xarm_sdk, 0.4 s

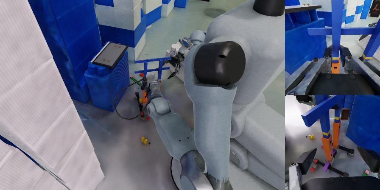R 388 -70 267, 10 85 -52, 99 -9 4, 94. L 404 56 310, 84 -48 -26, -50 -86 -1, 16. Camera -143 566 1000, 50 -44 -75, -66 -75 0
right.set_servo_cartesian([387.8, -70.1, 267.4, 175.3, -58.8, 88.8])
right.set_gripper_position(788)
left.set_servo_cartesian([403.9, 55.8, 310.3, -178.6, -75.0, -31.5])
left.set_gripper_position(134)

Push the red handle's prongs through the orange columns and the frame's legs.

right.set_servo_cartesian([388.0, -70.3, 267.5, 175.3, -58.8, 88.8])
right.set_gripper_position(792)
left.set_servo_cartesian([404.9, 55.4, 298.9, -179.1, -75.0, -31.1])
left.set_gripper_position(0)
